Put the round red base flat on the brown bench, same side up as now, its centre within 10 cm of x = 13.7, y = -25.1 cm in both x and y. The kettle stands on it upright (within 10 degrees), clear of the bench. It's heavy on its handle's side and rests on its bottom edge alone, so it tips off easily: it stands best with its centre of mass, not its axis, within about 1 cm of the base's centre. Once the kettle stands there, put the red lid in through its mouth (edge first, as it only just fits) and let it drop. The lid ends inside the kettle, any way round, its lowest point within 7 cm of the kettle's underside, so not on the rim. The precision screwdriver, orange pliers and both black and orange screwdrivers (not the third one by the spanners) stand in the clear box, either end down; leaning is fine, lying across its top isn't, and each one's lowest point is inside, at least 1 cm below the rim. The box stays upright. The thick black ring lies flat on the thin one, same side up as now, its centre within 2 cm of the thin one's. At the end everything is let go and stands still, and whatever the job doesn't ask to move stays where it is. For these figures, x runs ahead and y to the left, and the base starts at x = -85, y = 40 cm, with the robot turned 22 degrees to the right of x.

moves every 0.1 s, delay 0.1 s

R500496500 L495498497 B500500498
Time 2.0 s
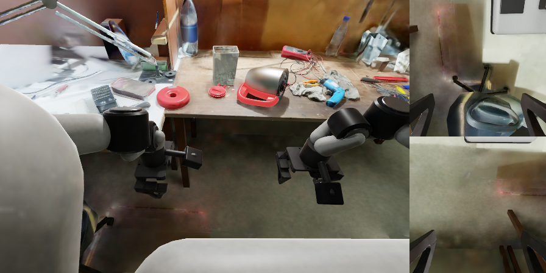C546 R560616320497600499400497503089e619558259 L472616322501600500496500400089e414529270

R502491502 L491495494500499500500
R501488501e504475504 L488494492500498501500
R502486503e504468505 L489494493501498501500
R504485504 L489494493501498500500e502479488
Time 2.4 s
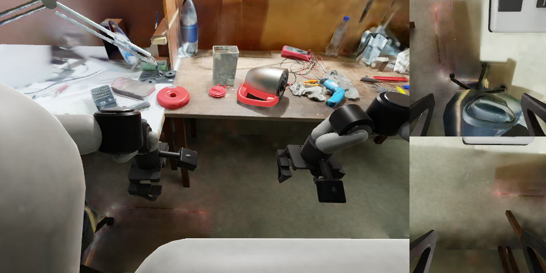C546 R559613319496600498400496503089e620554259 L468615320500600499498499400089e413526267

R505485505 L488494492500498500500e503476487
R502485502 L486490498502498501500
R500485502e501475502 L487488501504498501500
R501485503e500473502 L488492493
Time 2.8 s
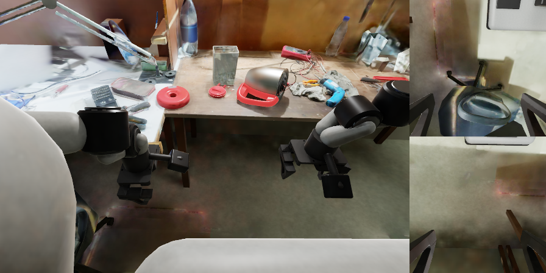C546 R559608319497600498400497502089e620546260 L463613317500600499501499400089e413520263

R505484506 L489494491500498500500
R505484507 L488493493e504484486
R503486503 L489493493501498501500e506483486
R503486503 L488490498502498502500
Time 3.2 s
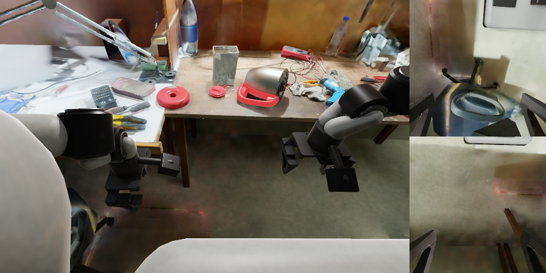C546 R559602319497600499400497502089e620538261 L459612311500600497504497400089e413515257

R504485503e498479500 L489489500503498501500
R503485504e497478499 L488493494
R505484506 L488494491500498500500
R505484508 L489493493
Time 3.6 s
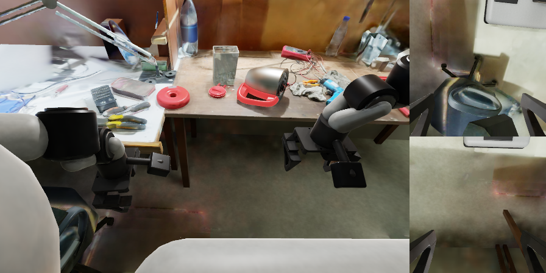C546 R559597318497600498400497501089e620532260 L454609310499600499508499400089e414511251

R503485503 L489492493501499501500
R504486503 L489493492501498501500e506490482
R505486503 L488493492e507490482
R505486503 L488490499502499501500
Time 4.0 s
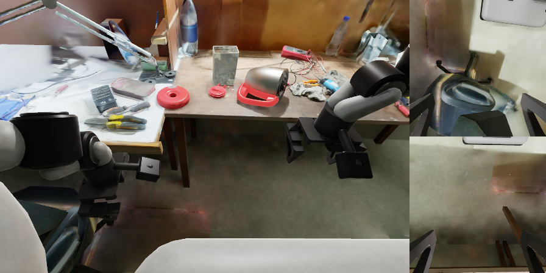C546 R558592319496600499400496502089e619528260 L449608305498600497511497401089e415508244

R505485503e496482498 L489488501503499501500
R506485504e495481497 L488493493501498501500
R504483506 L488494492500498501500
R503488507 L490493492500498500500
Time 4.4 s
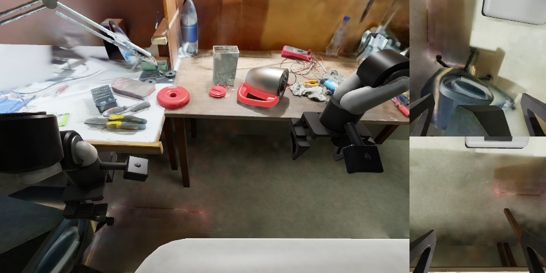C546 R559587318497600497400497503089e618523259 L444605304497600499514499401089e417506238

R502496503 L490493493
R503499502 L489494492501499500500
R503499502 L489493492501498501500
R503499503 L489493492
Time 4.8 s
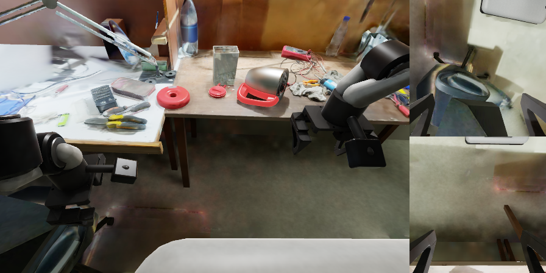C546 R559585319497600499400497503089e618522259 L440603301497600499516499401089e418506231

R502499503e496492499 L490494493500499501500
R503499503e496490499 L490494494500499500500
R503496506 L493496496
R502495507 L493496496501499501500
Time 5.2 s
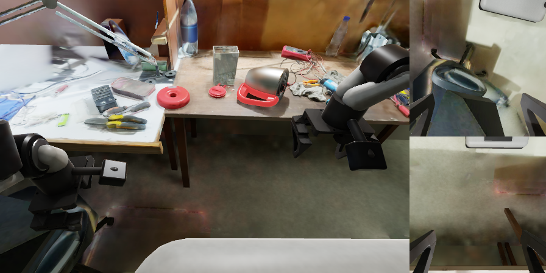C546 R560586318497600497400497503089e617520259 L436601298497600498518499402089e419505225

R502499504 L493496495
R502499504 L493496495500499501500e504507484
R502500503 L494496496e504508486
R501500502 L493491503502500501500
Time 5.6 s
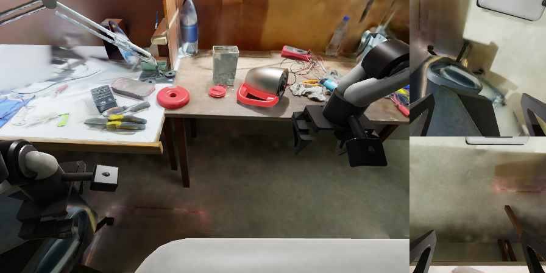C546 R560585319498600498400498503089e617519259 L433602294496600496521497402089e420506221

Re497494499 L496489507504500501500
Re496493499 L497496498
R501498502 L497497497
R500497503 L497497498
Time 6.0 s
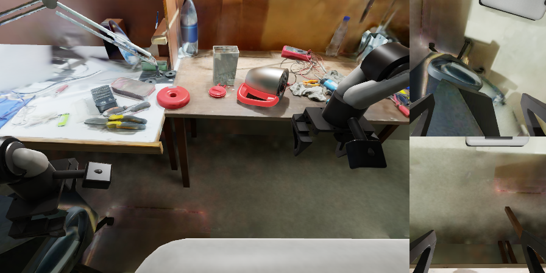C546 R560585319497600498400498503089e616518259 L431599295495600498523499403089e421508217

L497498498
L497498498500500500500
L497498497
L496497497
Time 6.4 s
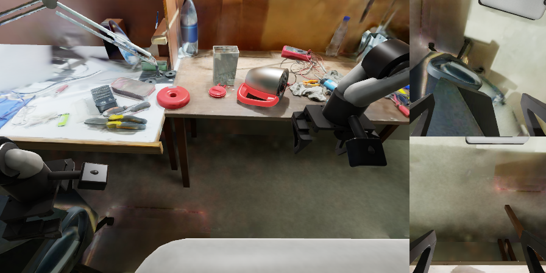C546 R560585319498600499400498503089e616518259 L430599294496600498522499403089e422508215

L496497498501499501500
L496497498
Re497494500 L496498498
Re497494499 L496498497
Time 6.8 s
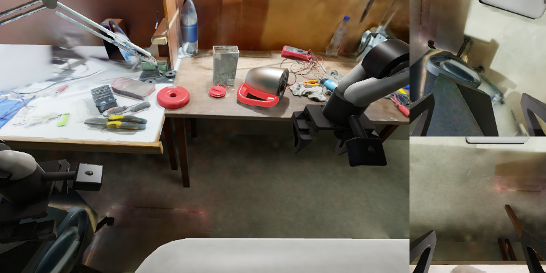C546 R560585320498600499400498504089e616518258 L428598293495600498524500403089e423509213

R500498501 L498498498
R499497502
hold
hold
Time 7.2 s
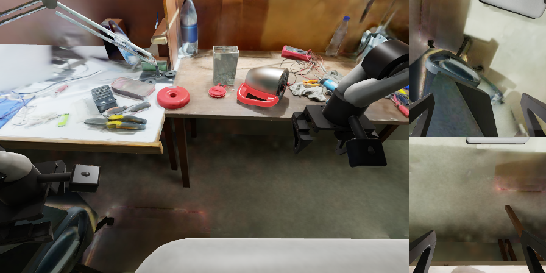C546 R560585319498600499400498503089e615516258 L427598292495600498524500403089e423509212

hold
hold
hold
hold
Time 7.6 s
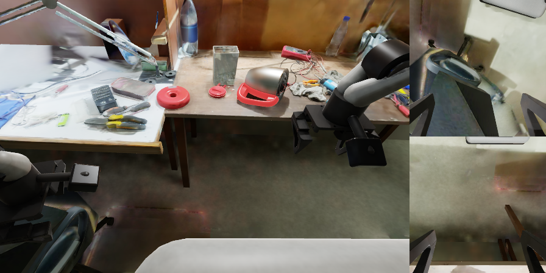C546 R560585320498600499400498503089e615516259 L427597292495600499524500403089e423510212

B505501500
B510501500
B514502500
B518502500
B519503500
B520503500
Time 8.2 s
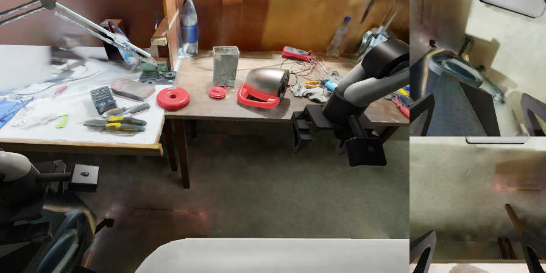C545 R560587324498600499400498501089e617518265 L428599294495600499526500403089e426512213

B520503500
B520503500
B519503500
B519503500
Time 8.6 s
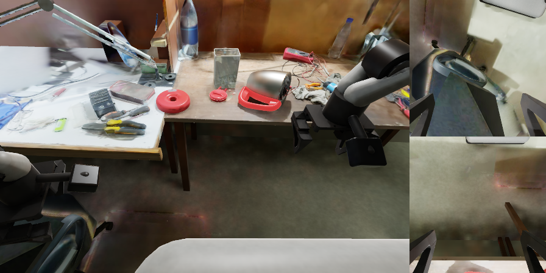C547 R559585320498600499400498501089e616517260 L427598289495600499526500403089e425510208

B519503500
B519503500
B520503500
B520503500
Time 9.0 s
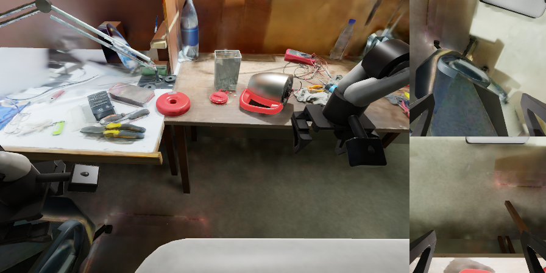C546 R558584323498600499400498502089e614515262 L425596294495600499525500403089e422508213

B520503500
B520503500
B519503500
B519503500
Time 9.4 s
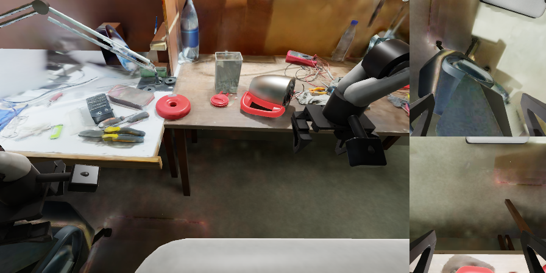C546 R560585321498600499400498501089e617517261 L428598291495600499526500403089e426510210

B519503500
B519503500
B520503500
B520503500
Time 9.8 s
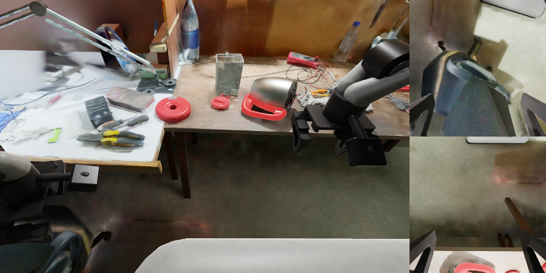C547 R560588323498600499400498501089e617520264 L428601292495600499526500404089e426513211

B520503500
B520503500
B519503500
B519503500
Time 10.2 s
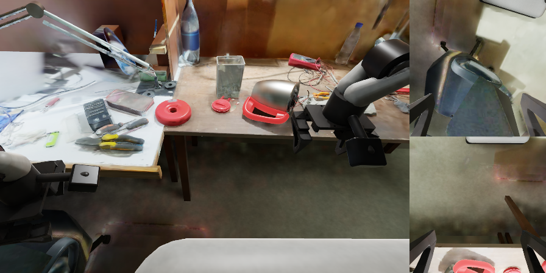C546 R556587322498600499400498503089e612518261 L423599294495600499524500403089e420512213

B519503500
B519502500
B520502500
B520503500
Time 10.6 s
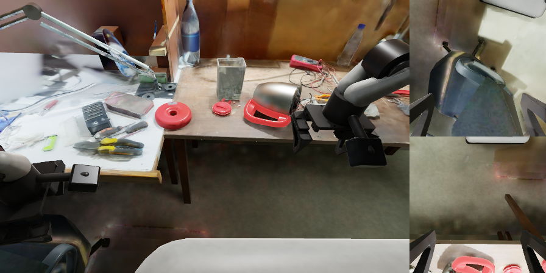C546 R562585322498600499400498501089e619516262 L430597292495600499526500403089e428509211

B520503500
B520503500
B519503500
B519503500
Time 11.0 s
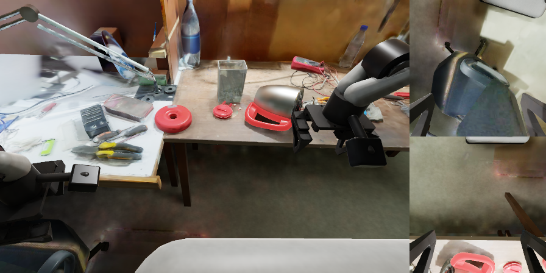C546 R562584317498600499400498501089e619516257 L430597286495600499526500403089e428509205

B519503500
B519503500
B520503500
B520503500
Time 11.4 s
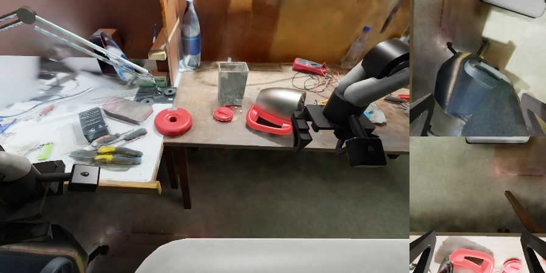C546 R561583321498600499400498501089e617515261 L428596290495600499526500403089e426508209

B520503499
B520503499
B519503500
B519503500
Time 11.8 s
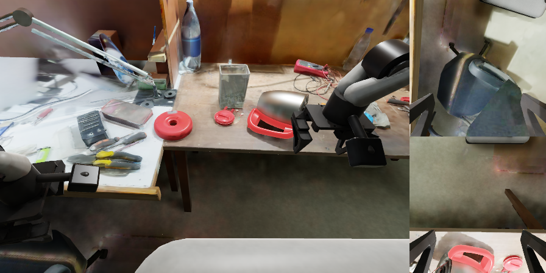C546 R561584319498600499400498502089e617516259 L428597291495600499525500403089e425509210

B519503500
B519503500
B520503500
B520503500
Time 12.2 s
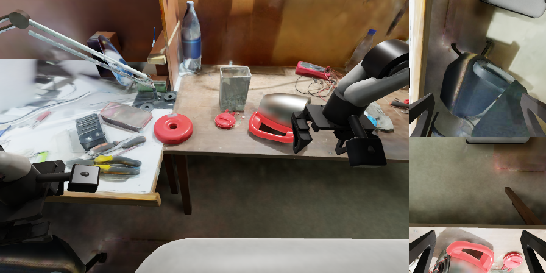C546 R560586322498600499400498502089e616517261 L427598293495600499525500403089e424511212

B520503500
B520503500
B519503500
B519503500
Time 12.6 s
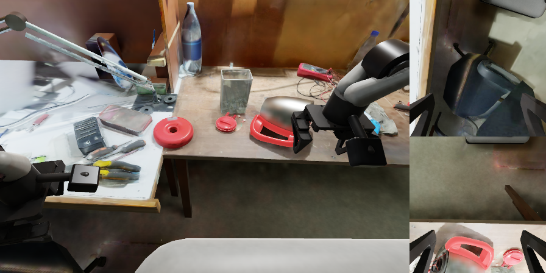C546 R560588318498600499400498502089e616519258 L427600288495600499525500403089e425513207

B519503500
B519503500
B520503500
B520503500
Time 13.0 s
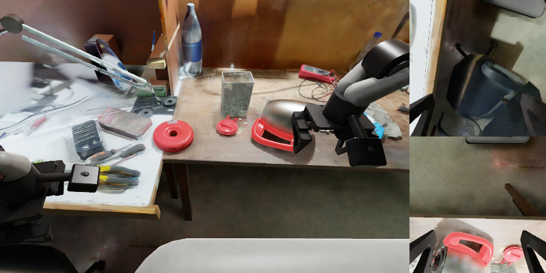C546 R560585318498600499400498502089e616517258 L427598289495600499525500403089e424510208

B520503500
B520503500
B519503500
B519503500
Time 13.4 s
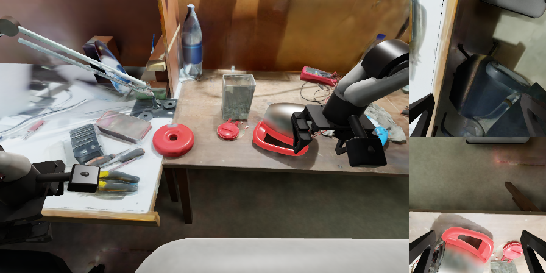C546 R556585318498600499400498501089e612516258 L423598288495600499526500403089e421510207

B519503500
B519503500
B520503500
B520503500
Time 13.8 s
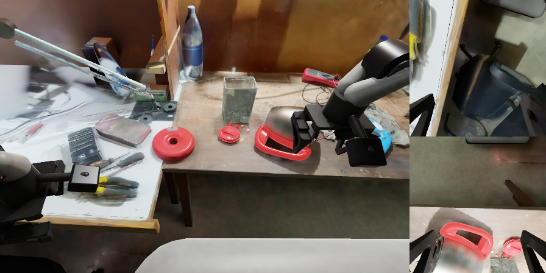C546 R561583320498600499400498500089e618515261 L428596289495600499527500404089e427508208

B520503500
B520503500
B519502500
B519502500
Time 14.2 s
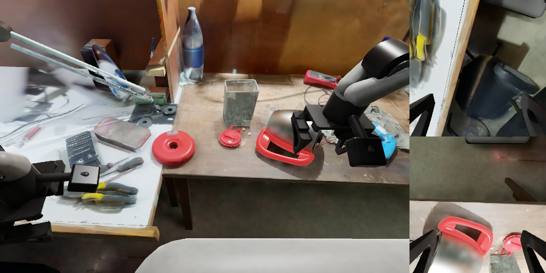C546 R564588322498600499400498502089e620519262 L431600293495600499525500403089e428513212

B519503500
B519503500
B519503500
B520503500
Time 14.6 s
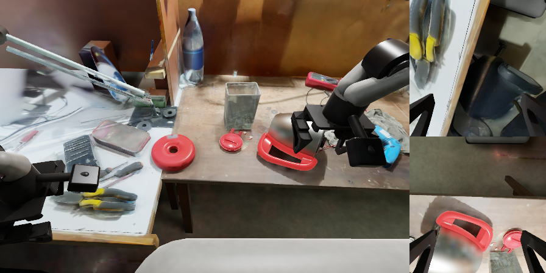C546 R557583322498600499400498502089e613515261 L424596293495600499525500403089e422508211

B520503500
B520503500
B520503500
B519503500
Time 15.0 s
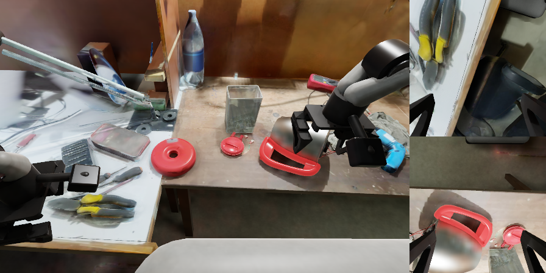C546 R559586322498600499400498501089e616517262 L427598292495600499526500403089e425511211

B519503500
B519503500
B519503500
B520503500
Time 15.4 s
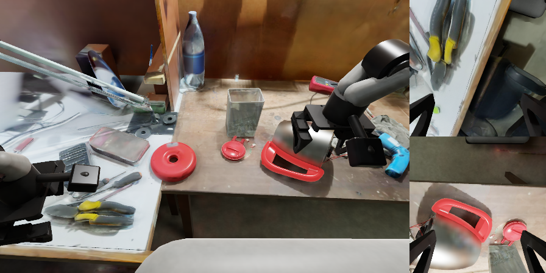C546 R560584321498600499400498500089e618515262 L429596289495600498527500404089e428509208

B520503500
B520503500
B520503500
B519503500
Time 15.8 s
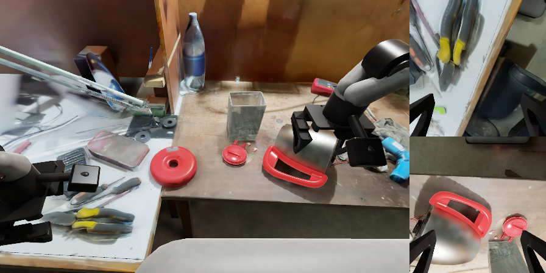C546 R560583322498600499400498501089e617515262 L428596292495600499525500403089e425508211

B519503500
B519503500
B519503500
B520503500
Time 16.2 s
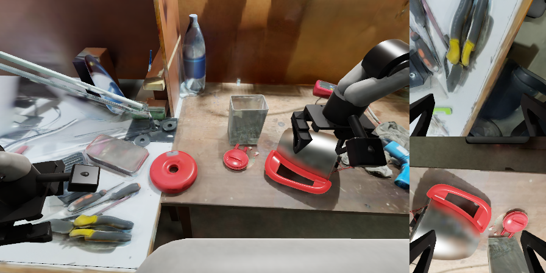C546 R560584322498600499400498501089e616516262 L427597291495600499526500403089e425509210

B520503500
B520503500
B520503500
B519503500
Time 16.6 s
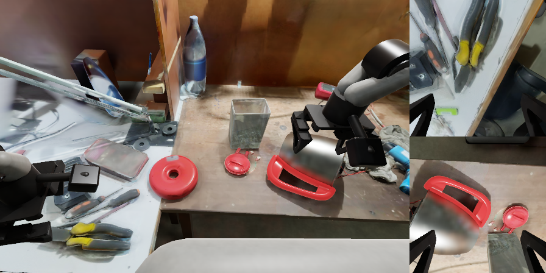C546 R562586319498600499400498502089e619517259 L430598289495600499525500403089e427511208

B519503500
B519503500
B519503500
B520503500
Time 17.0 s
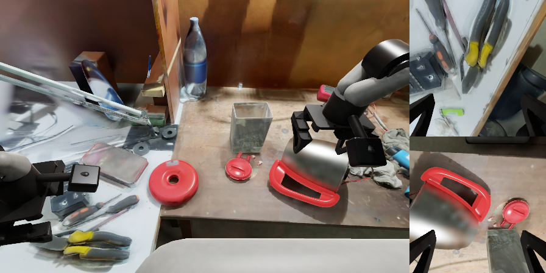C547 R559586318498600499400498501089e616517258 L427599288495600499526500403089e425511206

B520503500
B520503500
B520503500
B519503500
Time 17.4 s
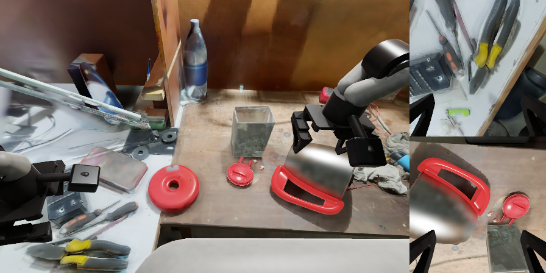C546 R561586322498600499400498502089e617517262 L428598293495600499525500403089e425511212

B519503500
B519503500
B519503500
B520503500
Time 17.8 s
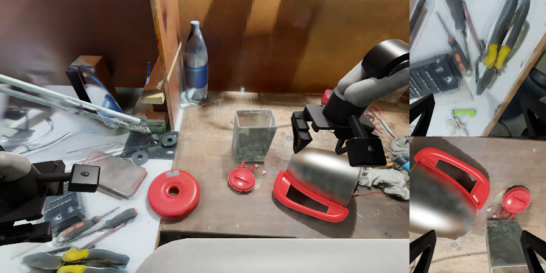C545 R558584321498600499400498501089e615516261 L426597291495600499526500403089e424509210

B520503500
B520503500
B520503500
B519502500
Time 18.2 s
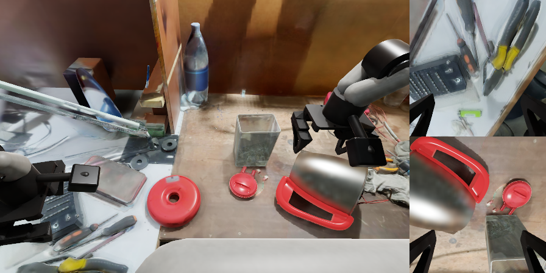C545 R559582323498600499400498501089e615513262 L426595293495600499526500403089e424507212

B514502500
B509501500
B505501500
hold
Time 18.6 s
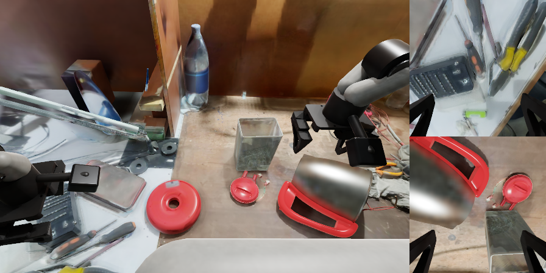C546 R560585321498600499400498503089e616516260 L427597292495600499524500403089e424510211

hold
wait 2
R497503501e500502502
R489508504500502501500e499507509
R477515509499503502500e497514519
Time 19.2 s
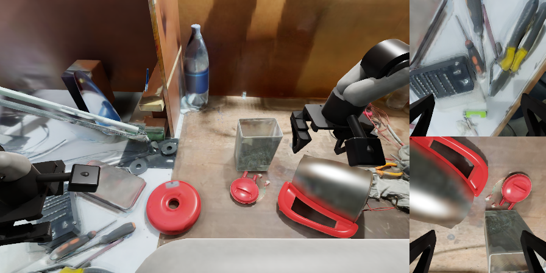C546 R560583321497600499400497501089e618516262 L429596290495600499526500403089e427508209

R464524510498504502500e493521529
R453530511498505502500e489526536
R443531509498504502500e483528541
R437533505498504501500e476529544
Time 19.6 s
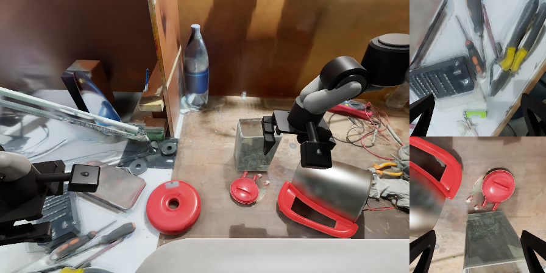C546 R545593324493600496401493509089e614524272 L429596290495600499526500403089e427508209

R432533499498503499500e470529545
R430531493499502498500e464528544
R431529488501502497500e459525540
R435525483502501497500e457522535
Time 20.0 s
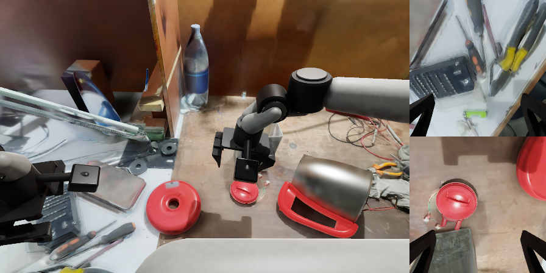C546 R519606323493600494401494516089e603535289 L429596290495600499526500403089e427508209

R442520481503500497500e456518530
R450516481504500497500e459513524
R460513482504499497500e464510518
R471508486503499497500e472507512
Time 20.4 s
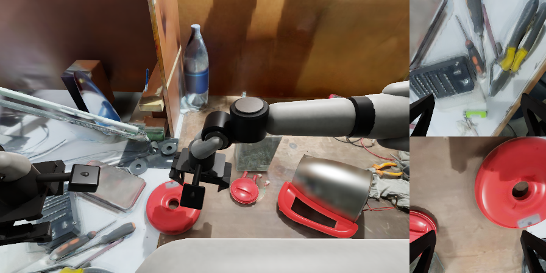C546 R497614315497600497402497517089e587541300 L429596290495600499526500403089e427508209

R484505493503500498500e483504507
R495503499e493501503
R501502501
R502501502
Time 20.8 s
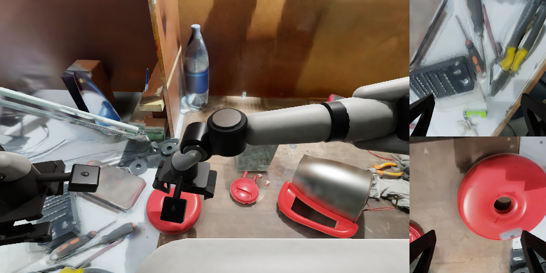C546 R491616312498600499401499516089e580543303 L429596290495600499526500403089e427508209

R502502502
R502502502
R502502502
R502502501
R502502501
R502502501
R501501501
R501501501
R501501501
R501501501
R501501501
R501501501
hold
R501507500
R501513500
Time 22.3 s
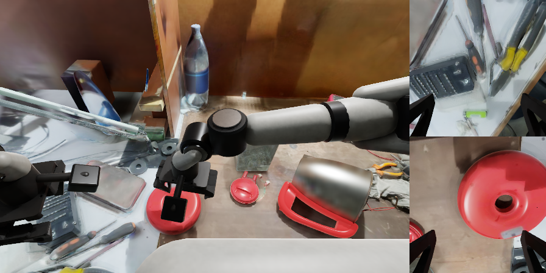C546 R491616313499600500401499517089e580543303 L429596290495600499526500403089e427508209

R501514500
R499514499499500501493
R498515498499499501493
R498516498e496503501
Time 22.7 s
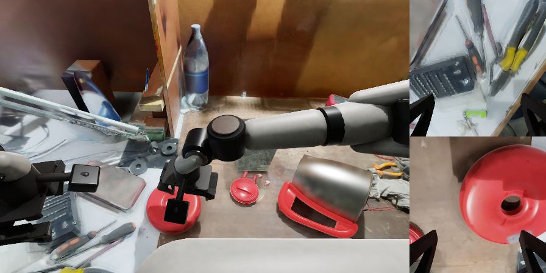C546 R492621314501600500402501518084e580544303 L429596290495600499526500403089e427508209

R498515497e496503501
R498513498
R497511498
R497510497
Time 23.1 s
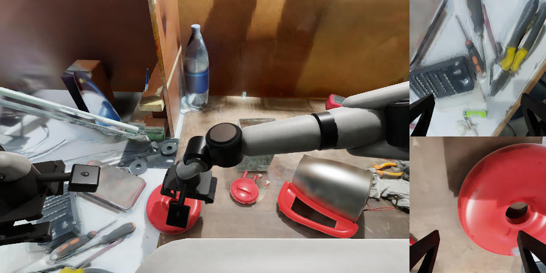C546 R493626314501600500402501518082e578546303 L429596290495600499526500403089e427508209

R497509496
R497508497
R498509497
R498509497
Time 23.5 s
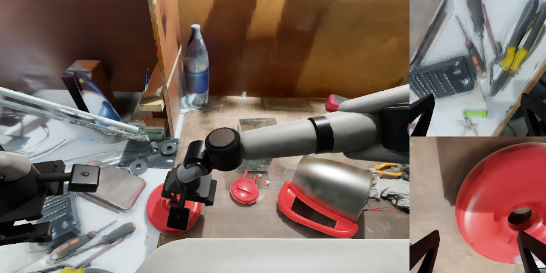C546 R493630314501600500402501518082e578547303 L429596290495600499526500403089e427508209

R498508497
R497507497
R497507496
R497505497
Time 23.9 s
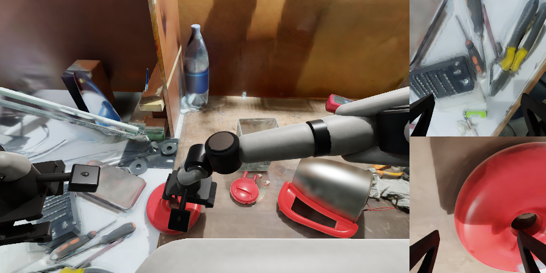C546 R493632314501600500402501518082e577549303 L429596290495600499526500403089e427508209

R498505497
R498505497
R498506497
R498507496
